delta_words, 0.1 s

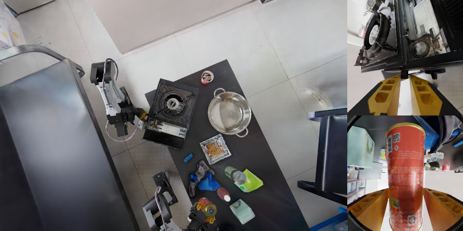R 184 1019 -388, 65 47 60, -71 9 70, 66. L -162 1146 124, 72 66 20, -31 57 -76, 15. Camera 1217, 1 99 10, 100 -1 0

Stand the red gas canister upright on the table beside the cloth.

R right 26 up 12 near 51 tipaway 8 cw 7 tipright 4 close 41 L close 4
